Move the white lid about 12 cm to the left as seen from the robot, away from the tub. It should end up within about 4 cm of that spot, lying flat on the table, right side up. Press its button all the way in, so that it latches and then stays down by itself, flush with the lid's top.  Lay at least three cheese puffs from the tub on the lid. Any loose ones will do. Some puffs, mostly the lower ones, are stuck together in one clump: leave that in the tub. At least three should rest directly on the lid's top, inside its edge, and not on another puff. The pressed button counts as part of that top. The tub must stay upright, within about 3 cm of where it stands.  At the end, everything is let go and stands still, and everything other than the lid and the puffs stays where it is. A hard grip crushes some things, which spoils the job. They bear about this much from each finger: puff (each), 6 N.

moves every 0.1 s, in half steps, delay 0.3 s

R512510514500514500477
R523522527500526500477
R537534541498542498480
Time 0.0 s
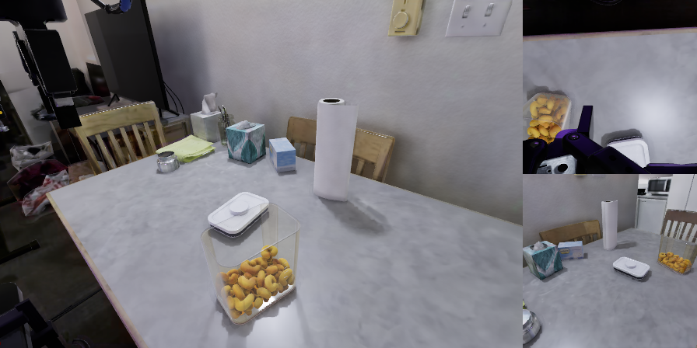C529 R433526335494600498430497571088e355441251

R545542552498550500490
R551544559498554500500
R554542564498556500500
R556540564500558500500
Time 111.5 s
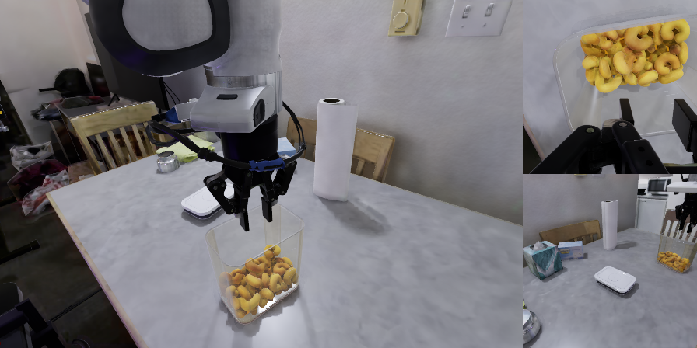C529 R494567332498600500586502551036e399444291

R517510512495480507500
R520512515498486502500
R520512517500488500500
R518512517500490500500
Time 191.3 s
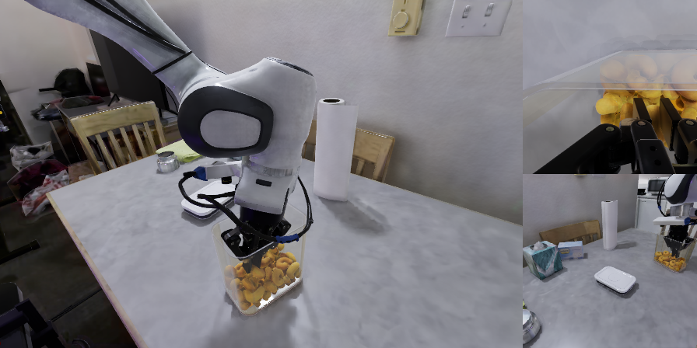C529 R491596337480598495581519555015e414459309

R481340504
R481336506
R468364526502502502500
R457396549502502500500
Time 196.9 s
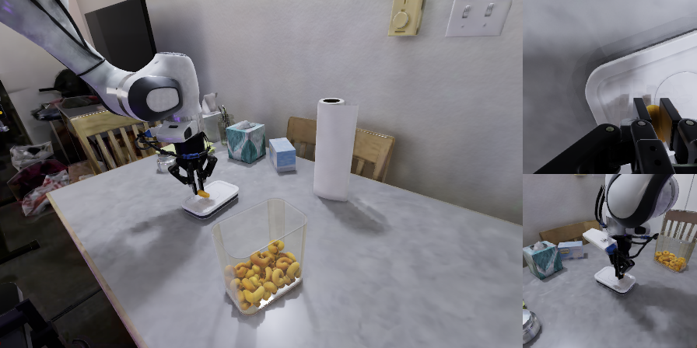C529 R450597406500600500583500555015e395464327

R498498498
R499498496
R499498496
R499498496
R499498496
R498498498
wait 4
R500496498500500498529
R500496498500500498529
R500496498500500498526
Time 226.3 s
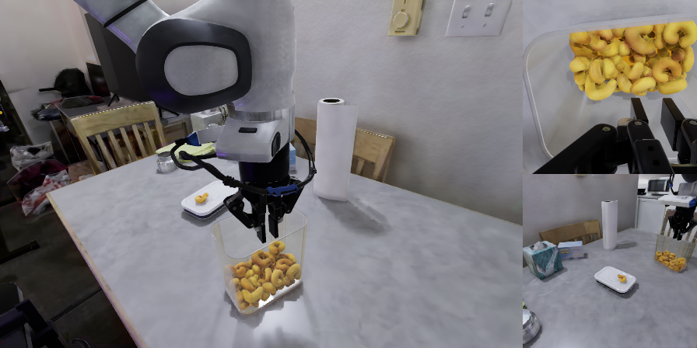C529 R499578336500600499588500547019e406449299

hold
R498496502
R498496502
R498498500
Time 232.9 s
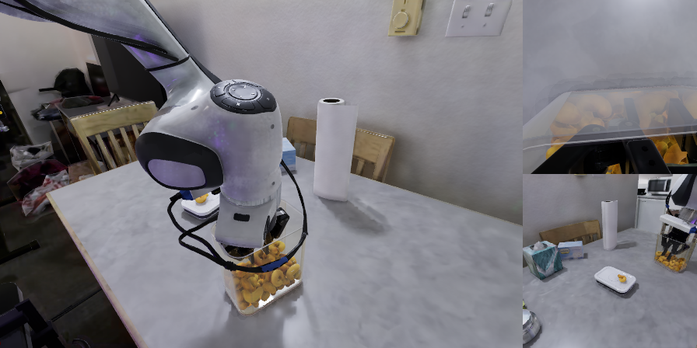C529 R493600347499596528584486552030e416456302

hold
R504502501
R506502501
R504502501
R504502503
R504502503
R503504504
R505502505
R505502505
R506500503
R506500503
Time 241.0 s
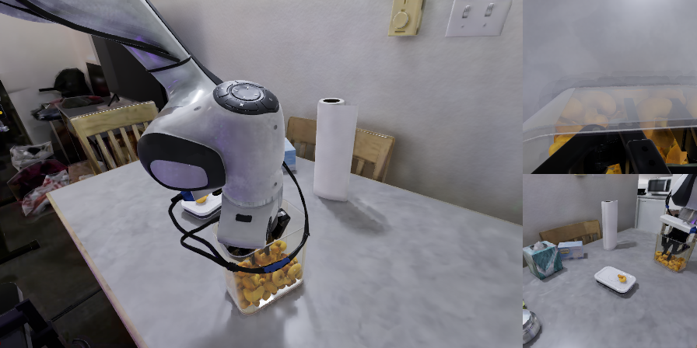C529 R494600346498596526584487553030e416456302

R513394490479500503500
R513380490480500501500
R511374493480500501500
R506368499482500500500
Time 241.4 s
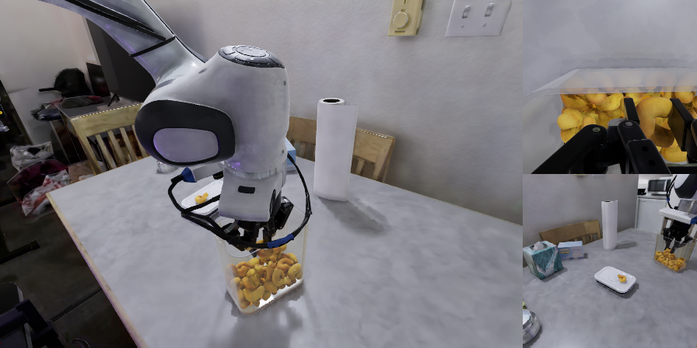C529 R495589343497599516584493554030e411452300

R503364506484502500500
R491394535488502500500
R482424562490502501500
R478458574492500499500
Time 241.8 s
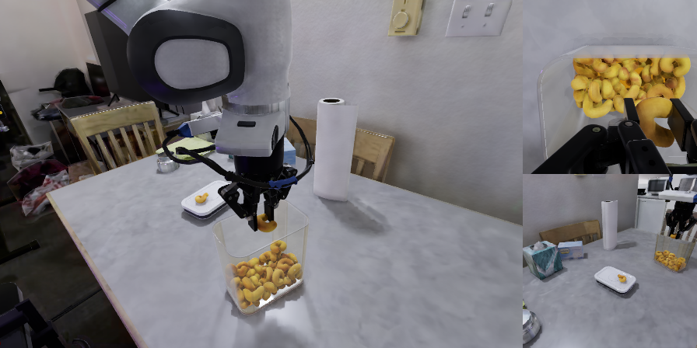C529 R496570341498600506584498555030e404447295

R475486585494500499500
R473502593
R473508593496500501500
R477516598494498499500
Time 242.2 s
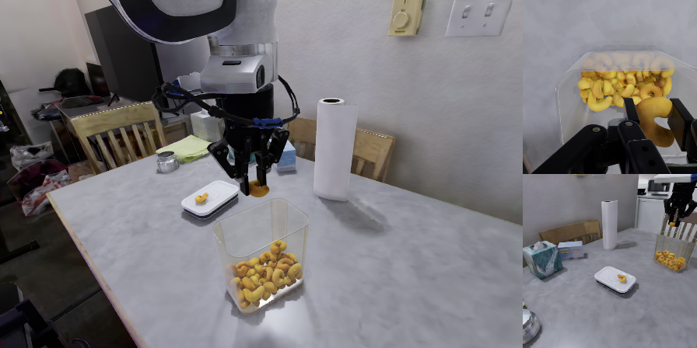C529 R492560349499600503585499553030e399444293

R479522600494498499500
R481528600494498499500
R483536601
R485544601
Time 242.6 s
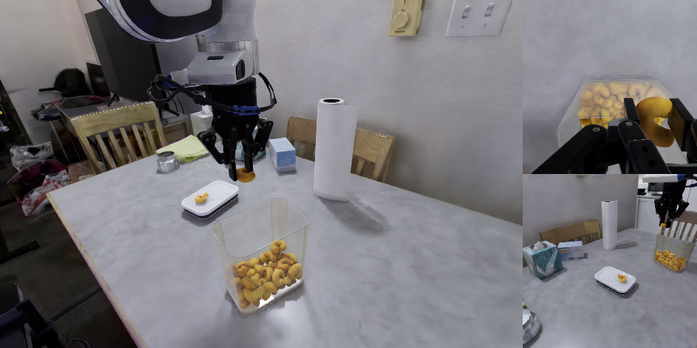C529 R486560361500600502585499553030e398445297

R485548597
R485556599
R484560603
R486562603
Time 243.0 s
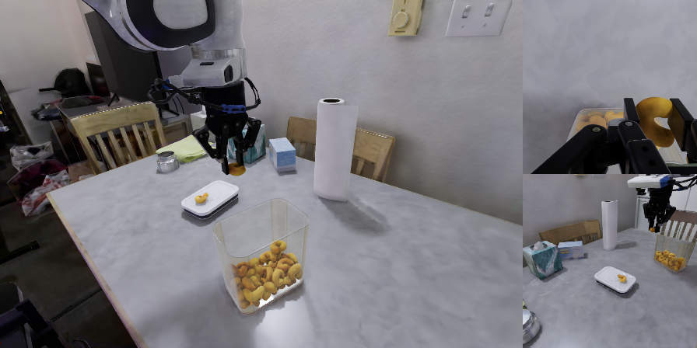C529 R481564373500600500585500553030e398448303

R486564607
R484568609
R484566609
R481568610506502503500
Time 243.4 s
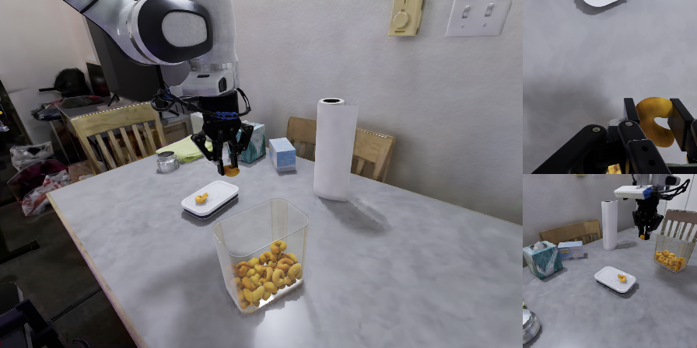C529 R477571383501600497584501554030e399452310

R479570612506502503500
R479570610505502505500
R477572612507500505500
R477572614507500505500
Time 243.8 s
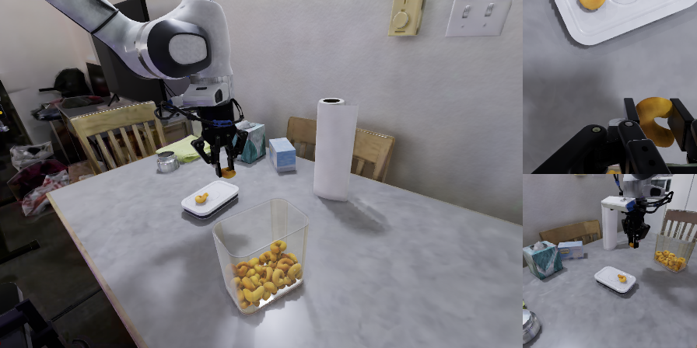C529 R473578394502600497585500553030e400457317

R481564600507500505500
R481564596507500505500
R482562588505500505500
R486554577505502505500
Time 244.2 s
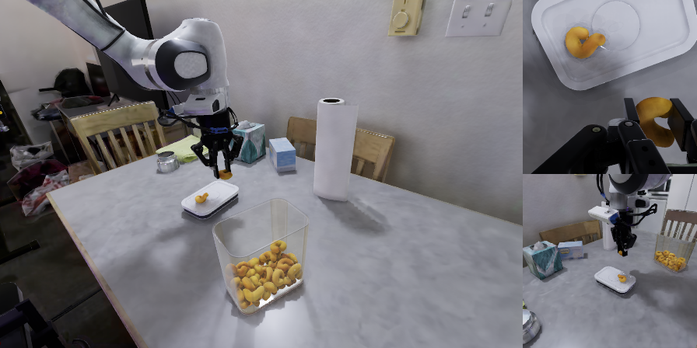C529 R469585405502600497584500554030e401464324

R487554567505502505500
R488552559507500507500
R489546551507500507500
R490546545507500507500
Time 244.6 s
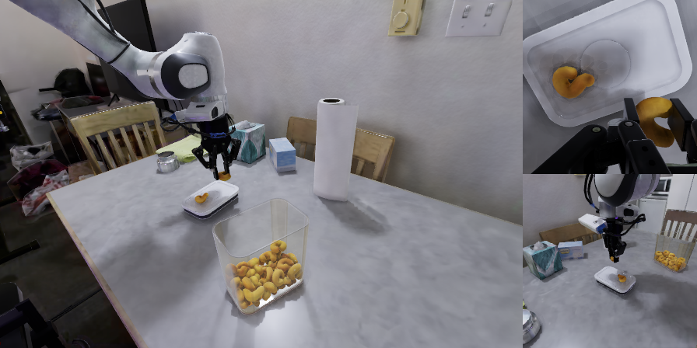C529 R467590412503600497585500553030e401469329

R492544541507500507500
R491544539507500507500
R491542539507502507500
R491542537507502505500
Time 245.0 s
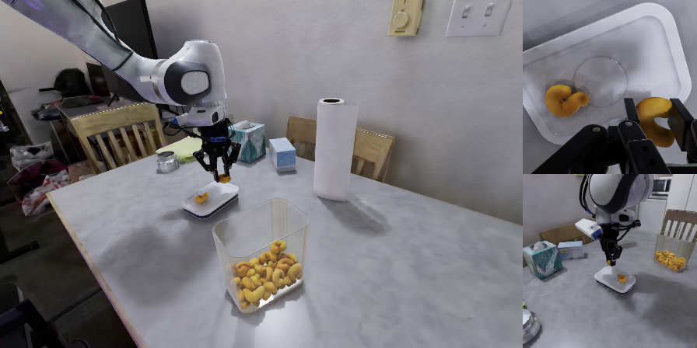C529 R466593414502600496584500554030e402473331

R493542535507502505500
R491542535507500505500
R492538533507500507500
R492534533507500507500
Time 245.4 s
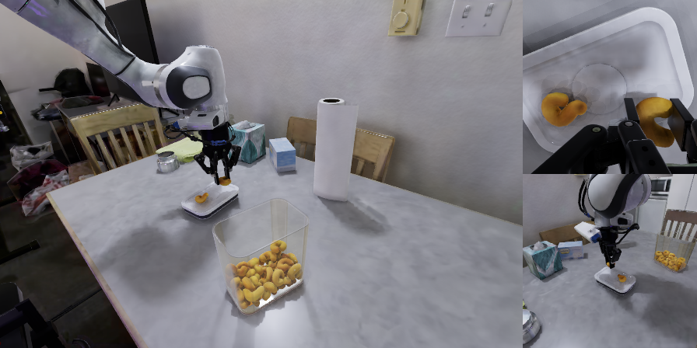C529 R466596415503600496585500553030e402474332

R492528533509500507500
R492526533509500507500
R492524531509500507500
R492524531507500507500
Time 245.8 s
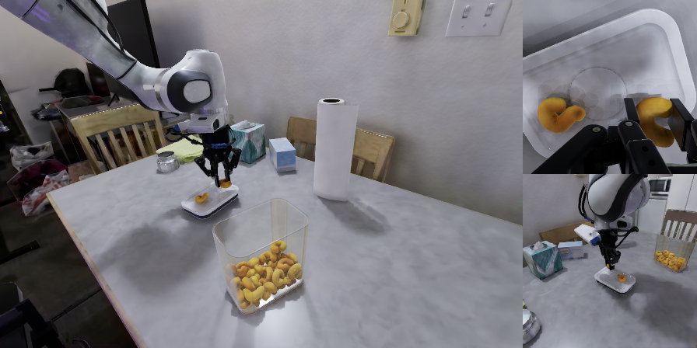C529 R466598415503600496585500553030e402475333

R495524526505498505500
R500518518503498504500
R503510510
R504502503
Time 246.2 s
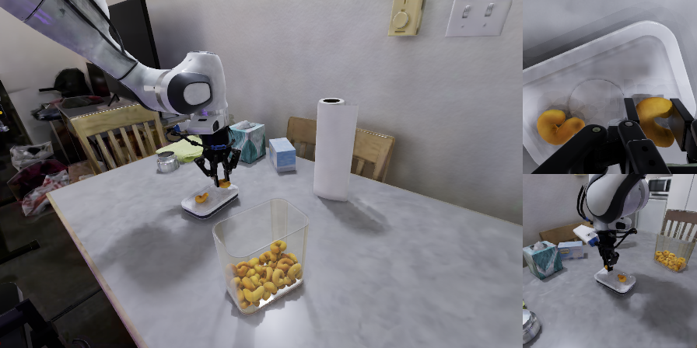C529 R465599418501600498585500552030e403477334

R502496500
R498494498
R494494497
R493496495
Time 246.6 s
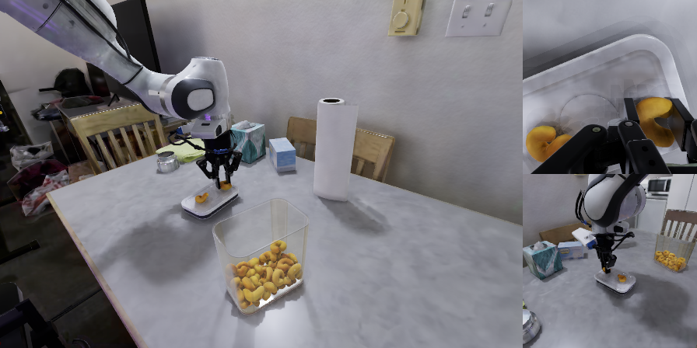C529 R466601419500600500585500553030e404479335

R495496493
R495496493
R495496493
R495496493
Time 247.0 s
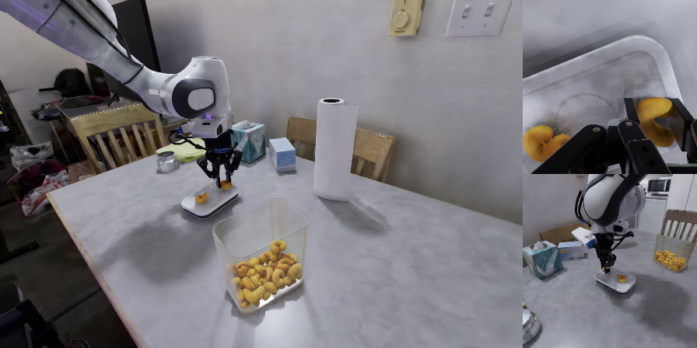C529 R466601420500600500585500553030e404479335

R495496493
R497496494
R497496494
R497496496
R499496496
R499498496
R499498496
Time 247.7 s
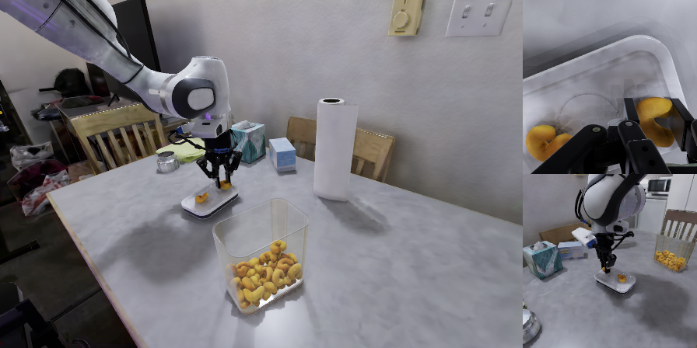C529 R465601420499600499585501553030e404479335

R499500496
hold
hold
hold
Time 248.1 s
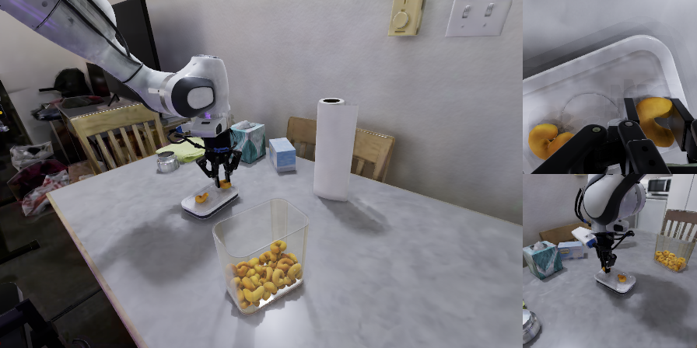C529 R465601419499600499585501553030e404479334

hold
R504500501
R504502501
R504506501
R504508501
R504508501
R504508503502500498508
R504506503502500498508
R503506504502500498506
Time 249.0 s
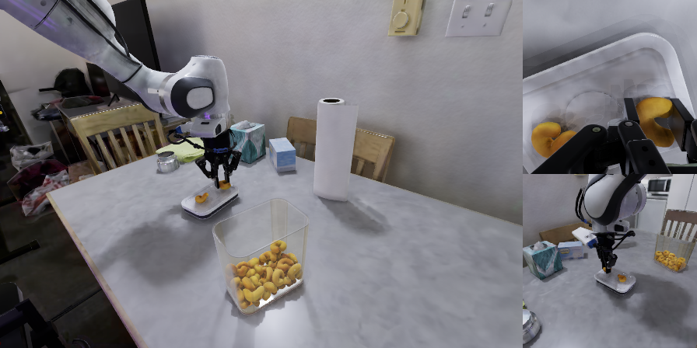C529 R465601419499600499585502553030e404479334

R503506504
R503504504
R501504504
R501504504
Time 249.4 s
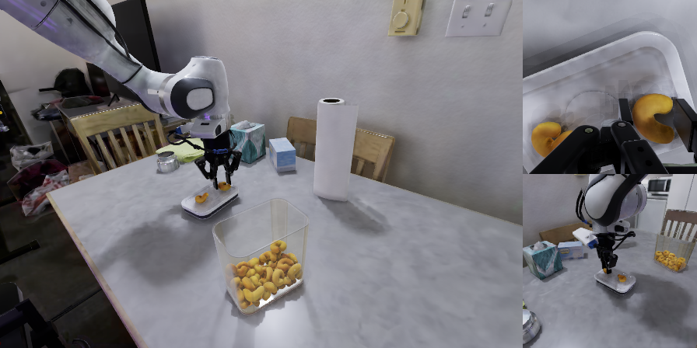C529 R465601419499600499585501553038e404479334

R500504502
hold
hold
hold
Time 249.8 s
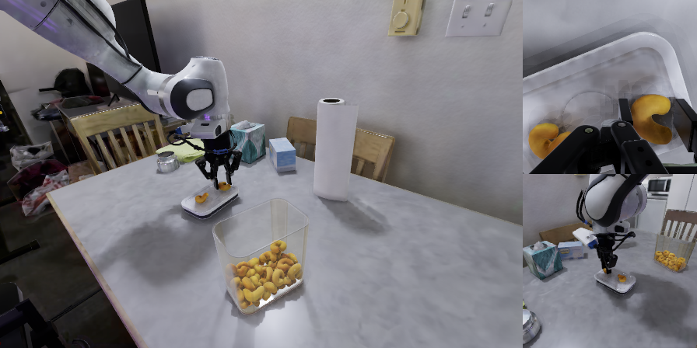C529 R465601419500600500585500553038e404479334

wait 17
R502478500
R502460498
R509432479
R514410457
R518406428
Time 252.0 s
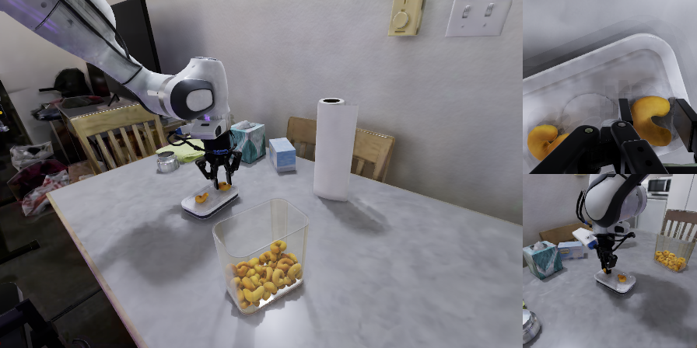C529 R465601420500600500585500553038e404478334

R519414404496504503500
R515428389496504503500
R514438381493504505500
R510444380493502505500
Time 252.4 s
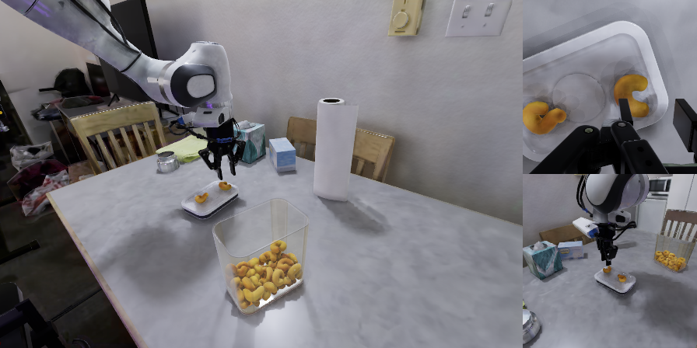C529 R471590417502600502585497553038e404473331

R510446380496502503500
R508444382496502503500
R510444382496502503500
R509442384
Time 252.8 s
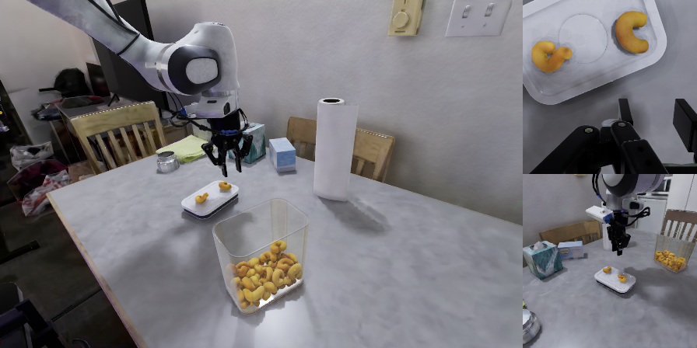C529 R476583404501600502586498551038e403465324

R511442384496502501500
R509444384
R509444384494502501500
R510446382494500503500
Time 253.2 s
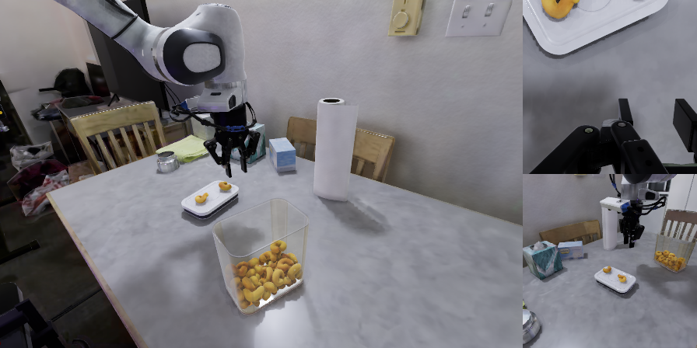C529 R481577392501600502587498549038e403459317

R510448382494500503500
R510450382494500503500
R512456381494500501500
R510460380494500501500
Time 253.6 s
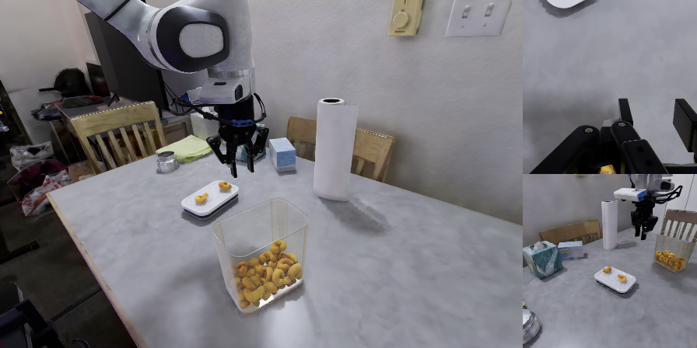C529 R487570379501600502588498548038e403453310

R510466380494500501500
R510474380494500503500
R512480381494498503500
R512484383494498503500
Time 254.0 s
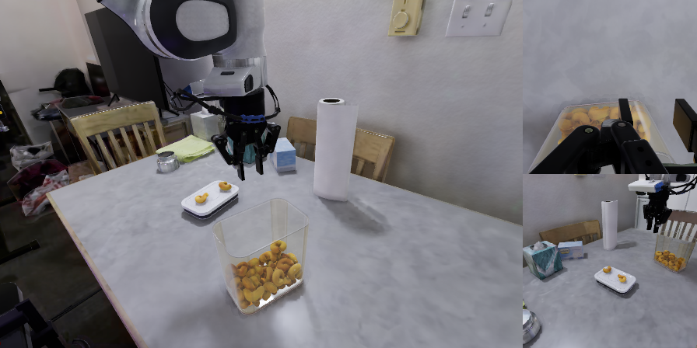C529 R492565366501600502589498546038e402450303

R511496384494498503500
R511506386496498503500
R508514392496496501500
R501530419
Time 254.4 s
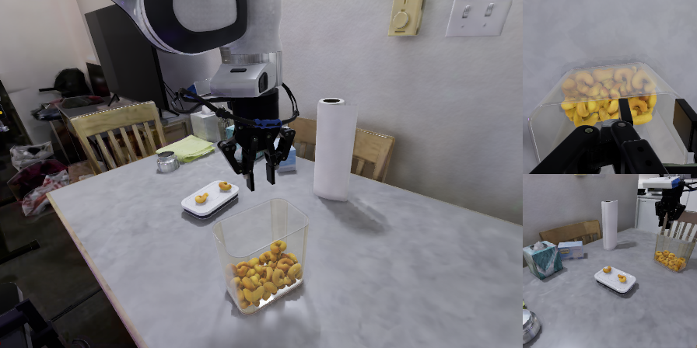C529 R498564352501600502589499546038e403448299

R493540449
R486544472
R486544484
R489538490
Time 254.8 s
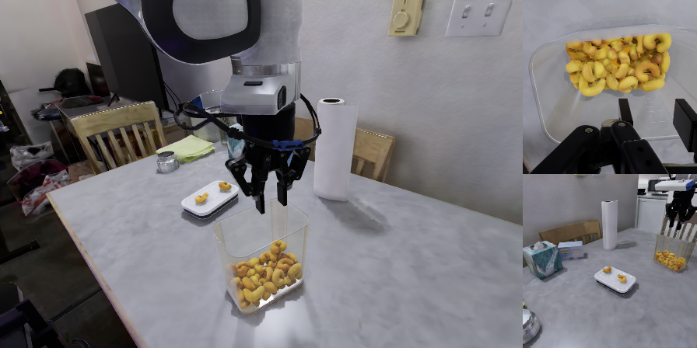C529 R501567339500600500589500546038e404447297

R491532495
R490528497
R490524497
R491524495
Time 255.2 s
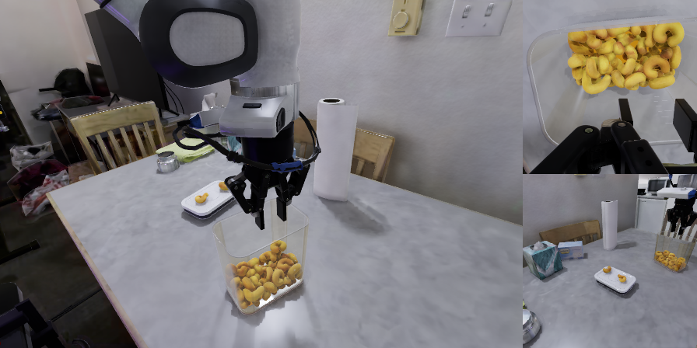C529 R501573338500600499588500547038e405448298

R489524494
R489524494
R489518494
R491512495
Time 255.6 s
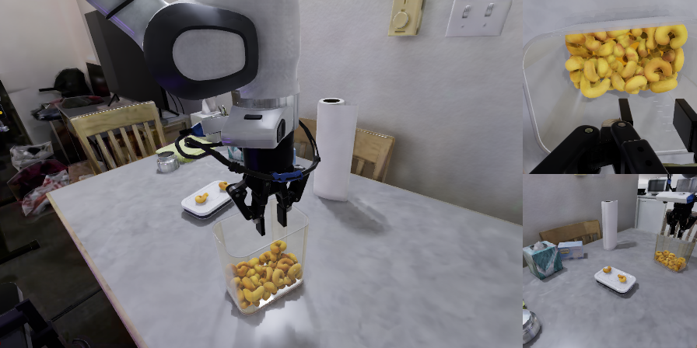C529 R501576338500600499588500547038e406449299

R491508495
R491504495
R491504495
R491504495
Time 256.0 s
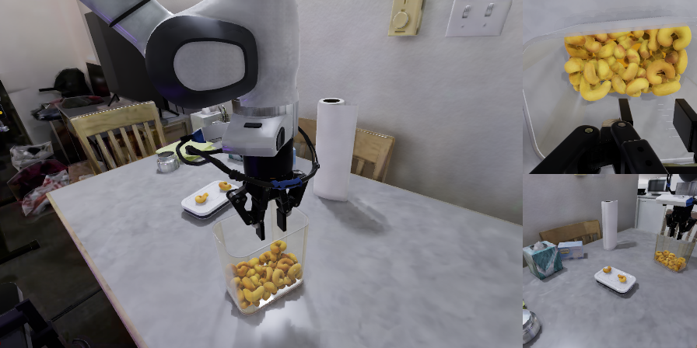C529 R501578338500600499588500547038e407450300

R491502495
R492500497
R492496499
R494494499
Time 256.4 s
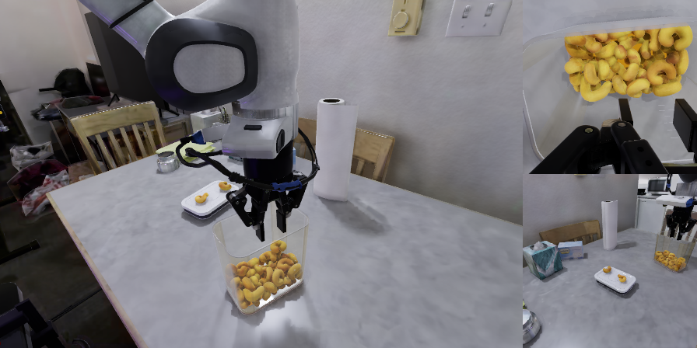C529 R500578338500600499588500547038e407450300

R496492499
R496492499
R498494500
hold
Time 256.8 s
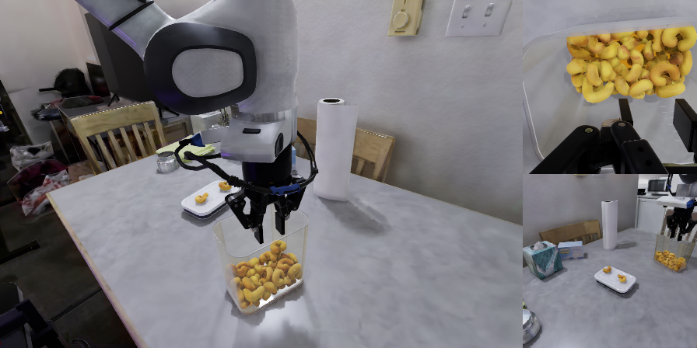C529 R500579338500600500588500547038e407450299

hold
hold
hold
hold
